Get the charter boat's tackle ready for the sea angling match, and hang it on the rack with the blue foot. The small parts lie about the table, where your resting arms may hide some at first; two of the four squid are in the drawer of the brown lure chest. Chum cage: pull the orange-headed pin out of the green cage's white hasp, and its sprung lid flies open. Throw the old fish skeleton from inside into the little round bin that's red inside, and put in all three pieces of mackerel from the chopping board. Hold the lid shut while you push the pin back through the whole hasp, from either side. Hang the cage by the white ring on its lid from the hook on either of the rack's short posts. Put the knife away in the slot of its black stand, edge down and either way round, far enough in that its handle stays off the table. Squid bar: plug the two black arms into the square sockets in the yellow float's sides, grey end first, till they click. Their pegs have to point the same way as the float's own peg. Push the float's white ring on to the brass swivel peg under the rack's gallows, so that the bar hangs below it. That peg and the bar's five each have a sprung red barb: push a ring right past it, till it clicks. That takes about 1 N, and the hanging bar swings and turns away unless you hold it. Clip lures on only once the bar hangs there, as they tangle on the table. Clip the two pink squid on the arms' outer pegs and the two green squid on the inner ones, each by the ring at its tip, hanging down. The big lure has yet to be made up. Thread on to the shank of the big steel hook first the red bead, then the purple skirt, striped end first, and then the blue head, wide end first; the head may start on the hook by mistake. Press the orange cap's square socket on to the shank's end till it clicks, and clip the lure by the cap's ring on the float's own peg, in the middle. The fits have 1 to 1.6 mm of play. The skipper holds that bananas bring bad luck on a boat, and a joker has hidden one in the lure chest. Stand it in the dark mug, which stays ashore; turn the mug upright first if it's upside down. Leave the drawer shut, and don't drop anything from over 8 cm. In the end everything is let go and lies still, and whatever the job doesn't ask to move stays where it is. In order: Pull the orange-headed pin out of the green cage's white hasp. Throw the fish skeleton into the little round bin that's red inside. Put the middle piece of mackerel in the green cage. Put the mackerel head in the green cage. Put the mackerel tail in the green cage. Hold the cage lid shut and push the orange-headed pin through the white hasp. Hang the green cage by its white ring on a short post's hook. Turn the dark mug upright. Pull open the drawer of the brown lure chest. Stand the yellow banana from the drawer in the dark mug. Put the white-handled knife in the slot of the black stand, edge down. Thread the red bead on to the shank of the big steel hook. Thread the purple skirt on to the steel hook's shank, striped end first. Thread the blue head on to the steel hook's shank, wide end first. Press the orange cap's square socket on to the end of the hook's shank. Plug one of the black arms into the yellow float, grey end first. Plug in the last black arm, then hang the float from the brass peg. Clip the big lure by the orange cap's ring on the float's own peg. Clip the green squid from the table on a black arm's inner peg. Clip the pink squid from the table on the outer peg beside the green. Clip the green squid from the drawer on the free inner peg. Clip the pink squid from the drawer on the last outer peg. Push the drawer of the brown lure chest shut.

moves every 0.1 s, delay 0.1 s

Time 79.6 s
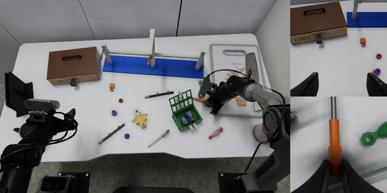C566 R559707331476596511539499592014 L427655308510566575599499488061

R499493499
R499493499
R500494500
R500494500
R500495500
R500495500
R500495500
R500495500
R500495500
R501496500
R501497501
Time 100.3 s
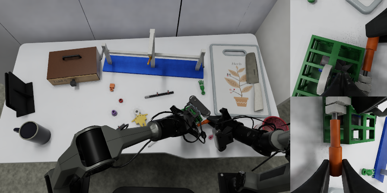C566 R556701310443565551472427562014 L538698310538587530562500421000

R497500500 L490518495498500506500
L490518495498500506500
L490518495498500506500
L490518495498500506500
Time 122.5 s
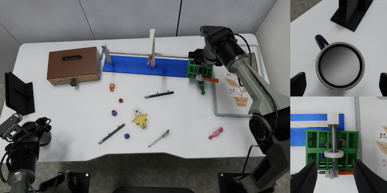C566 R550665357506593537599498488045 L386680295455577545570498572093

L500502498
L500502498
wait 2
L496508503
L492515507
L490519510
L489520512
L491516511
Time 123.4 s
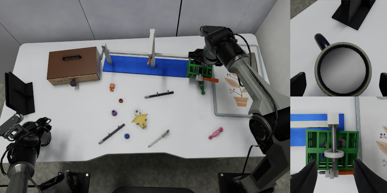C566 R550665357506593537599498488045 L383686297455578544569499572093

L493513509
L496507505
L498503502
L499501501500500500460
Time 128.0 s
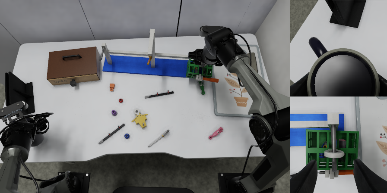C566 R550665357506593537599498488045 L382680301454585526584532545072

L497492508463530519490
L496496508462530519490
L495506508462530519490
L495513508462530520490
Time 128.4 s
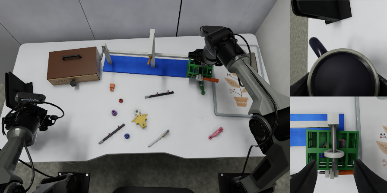C566 R550665357506593537599498488045 L383680303446584511584554502072

L495521508462531520490
L495526509462531520490
L495530508462531520490
L495532507461531521490
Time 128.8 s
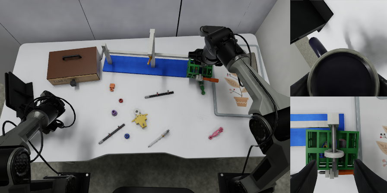C566 R550665357506593537599498488045 L383689307433574499565558451072

L495530505467526518490
L495527504473522516490
L494517501484513512490
L494509499492506509490
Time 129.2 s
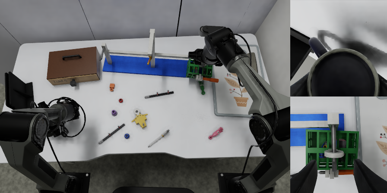C566 R550665357506593537599498488045 L383702309421561497536542417072

L495503497496502506490
L496502496497501503490
L497501495496501502523
L497502495496501502523
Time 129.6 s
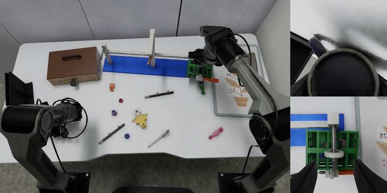C566 R550665357506593537599498488045 L383702309419559497534543417076

L497502495496502502518
L498501496497501502500
L497501495497501502500
L498501495497501502500
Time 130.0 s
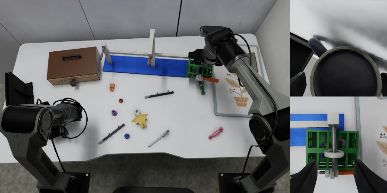C566 R550665357506593537599498488045 L383702310419558498533542416093

L498501495497500502500
L498501495497500502500
L498501495497501502500
L497501495497501502500
L498501495497500502500
L498501495497500502500
L497501495497501502500
L498501495497501502500
L498501495497500502500
L498501495497500502500
L498501495497501502500
L498501495497501502500
L498501495497500502500
L498501495497500502500
L498501495497501502500
L498501495497501502500
L498501495497500502500
L498501495497500502500
L498501495497501502500
L498501495497501502500
L498501495498500502500
L498501495497500502500
L498501495497500502500
L498501495498501502500
L498501495498501502500
L498501495498500502500
L498501495497500502500
L498501495497500502500
L502493495498501501500
L507486495
L512475495498502500500
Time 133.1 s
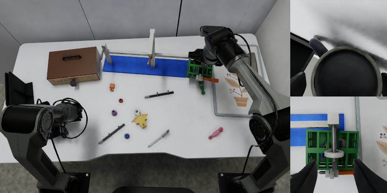C566 R550665357506593537599498488045 L384700310419559499532543415093

L516467494498502499500
L512462493497507501500
L507459494495512504500
L495457492492521509500
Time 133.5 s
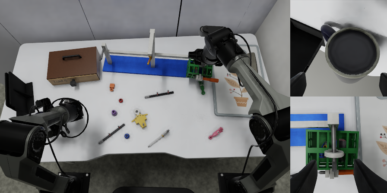C566 R550665357506593537599498488045 L388688310420559505526542413093

L487457489488528512500
L481459490488529513500
L480461492490527512500
L483472493496514505500
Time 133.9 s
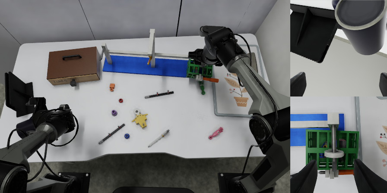C566 R550665357506593537599498488045 L384674307418552524495535406093

L487481493501503499500
L492492492509487490500
L495499493514475483500
L497503492518467478500
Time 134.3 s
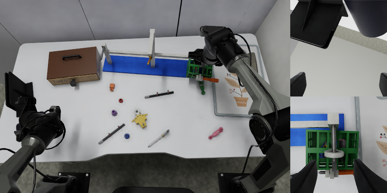C566 R550665357506593537599498488045 L381669306420556523504542409093

L497506490519463477500
L498508489519462476500
L499509489518461476500
L499509491518462476500
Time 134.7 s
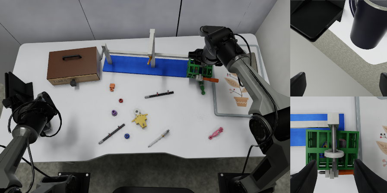C566 R550665357506593537599498488045 L380669304432573507551554433093

L500509492519462476500
L500509492519462476500
L500509493519462475500
L501509494519462475500
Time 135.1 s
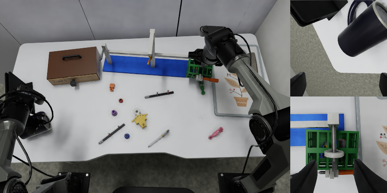C566 R550665357506593537599498488045 L379670302453588500585546475093

L501509495519462475500
L502508496519462475500
L502508496520462475500
L502507497520462475500
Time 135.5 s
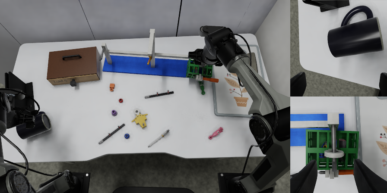C566 R550665357506593537599498488045 L379671299475597504596524516093

L501507498520462475500
L500505500521462476500
L500505500521462476500
L499509499519462475500
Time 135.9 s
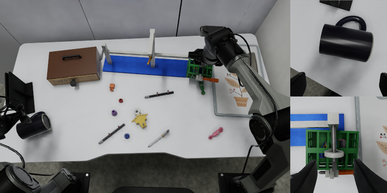C566 R550665357506593537599498488045 L378672298496598521581491557093

L498512499518462474500
L494521500513462471500
L490528502509462468500
L485539504503462463500
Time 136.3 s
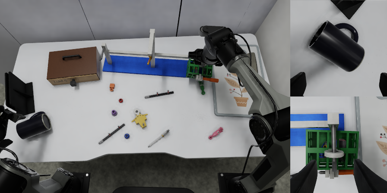C566 R550665357506593537599498488045 L375676298511590542538457582093

L481546505500463460500
L481543505498468464500
L483536505498473469500
L488525504498480477500
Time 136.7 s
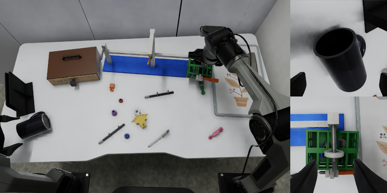C566 R550665357506593537599498488045 L368691299528583548487454588093

L492518503499485483500
L497510501500491490500
L500506500500495494500
L502503500500498496500
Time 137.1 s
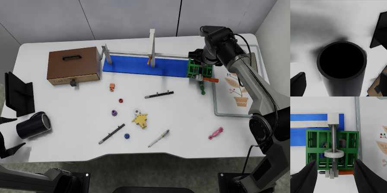C566 R550665357506593537599498488045 L366695299532580551471457586093

L502502500500499497500
L502502500500499497500
L502502500500499497500
L503502500500499497500
L503503499500499497500
L503503499500499497500
L503503499500499497500
L503503499500499497500
L503503499500498497500
L502502500500499497500
L503502500500499497500
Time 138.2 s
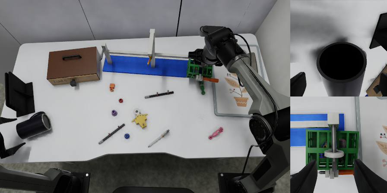C566 R550665357506593537599498488045 L366695300532580551471457585093

L503502500
L502501500
L502501500
L502501500
L502501500
L502501500
L501501499
hold
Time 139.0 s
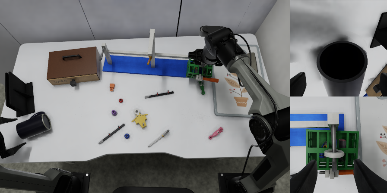C566 R550665357506593537599498488045 L366695300534579551470458585093

hold
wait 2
L504507505500499499500
L507513509499498499500
L509519512499497499500
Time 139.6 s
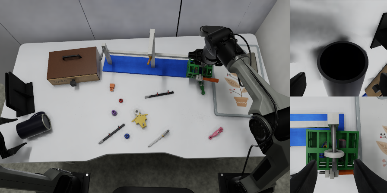C566 R550665357506593537599498488045 L367697300534578552468458585093

L511522514499497499500
L509519512
L507516510
L504510506
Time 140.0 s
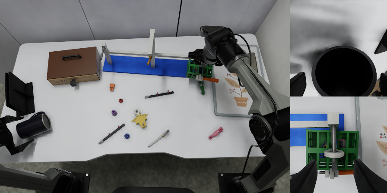C566 R550665357506593537599498488045 L369702304534578553463459584093

L503506503
L503503501500501502460
L503503501500502501460
L502502501500501501460
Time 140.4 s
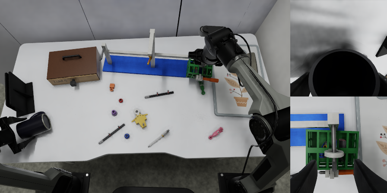C566 R550665357506593537599498488045 L370704305533578553463459584071

L501501500500501501460
L501501500500501501460
L501501500500501501460
hold
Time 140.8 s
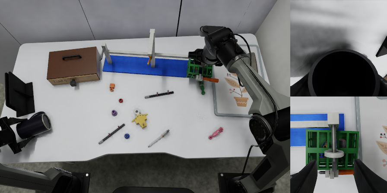C566 R550665357506593537599498488045 L370704305533578553463459584071

hold
L501498500
L501494500
L501494500
L501495500
L501495500
L501495500
L501495500
L501495500
L501496500
L501496501
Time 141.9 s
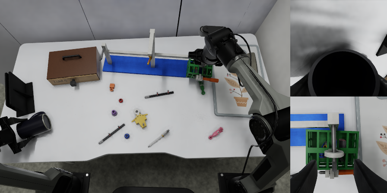C566 R550665357506593537599498488045 L370703305533579552465459584071

L500497501
L500497501
L500497501
L500497501
L500497501
L500497501
L500498501
L501498501
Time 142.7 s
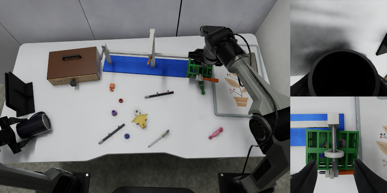C566 R550665357506593537599498488045 L370703305533579552465459584071

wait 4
L500490500
L500482500
L504467496498501508490
L508455492497502517490
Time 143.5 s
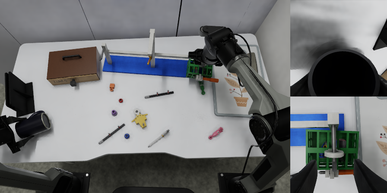C566 R550665357506593537599498488045 L371699305532579552465459584071

L513447488495502526490
L516446485494502530490
L514447484493501533490
L510447483493500534490
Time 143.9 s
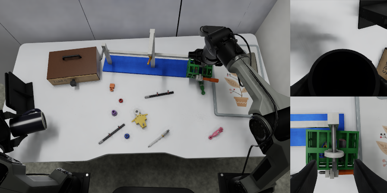C566 R550665357506593537599498488045 L377677300508588546484455588071

L498455481492498534490
L489462479492496533490
L472477476490493532490
L458487475490490531490
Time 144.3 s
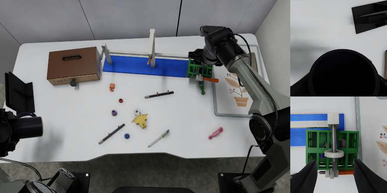C566 R550665357506593537599498488045 L379665292478591535497463593071

L443496476490492533490
L435500478489496535490
L436505490490509536490
L440511502490521536490
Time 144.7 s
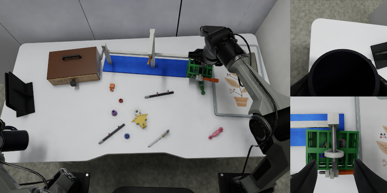C566 R550665357506593537599498488045 L363667282448583519500478598071

L459519518492534531490
L477523530494542527490
L493522536495545525490
L502519537497546526490
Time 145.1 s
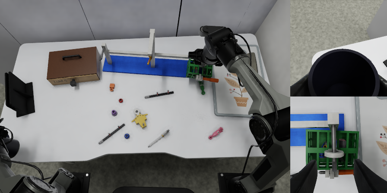C566 R550665357506593537599498488045 L356678286438571533540493591071

L514512537500544526490
L522507536504541526490
L535501536510537517490
L546499537513536510490
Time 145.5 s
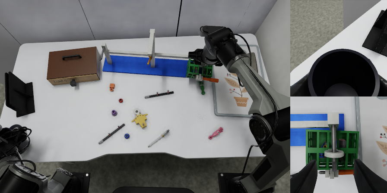C566 R550665357506593537599498488045 L363685293444562555573506568071

L547500534514531503490
L544503529514525498490
L527502521512515499490
L513501514509509501490
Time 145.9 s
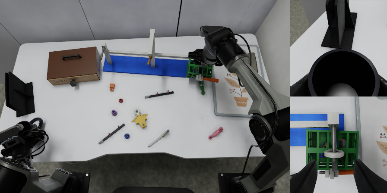C566 R550665357506593537599498488045 L378689302464554576591501542071

L506500509506505501490
L503499505504503500490
L503499504503502500524
L503499503503501500524
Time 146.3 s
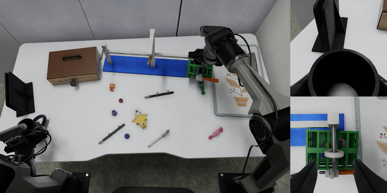C566 R550665357506593537599498488045 L378689303466551579592501539075

L503499503503502500519
L503499503503501499500
L503499504503501499500
L504499504503502499500
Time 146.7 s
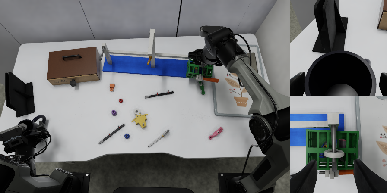C566 R550665357506593537599498488045 L378689303465551579592501540093

L503499503503502499500
L504499503503502499500
L504499504503502499500
L504499504503502499500
L504499504503502499500
L504499504503502499500
L504499504503502499500
L504499504503502499500
L504499504503502499500
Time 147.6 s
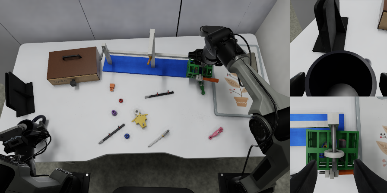C566 R550665357506593537599498488045 L378689303466551579592501539093

L503499503503502500500
L503500502
L502500501
hold
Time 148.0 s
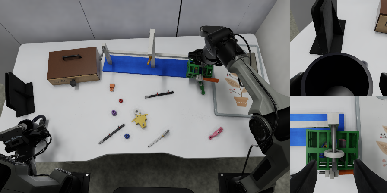C566 R550665357506593537599498488045 L379688304467549581592499538093

hold
hold
hold
hold
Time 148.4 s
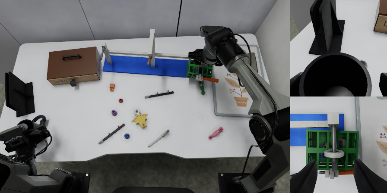C566 R550665357506593537599498488045 L379688304467549581593500538093

hold
L502493496
L504486491
L507476486
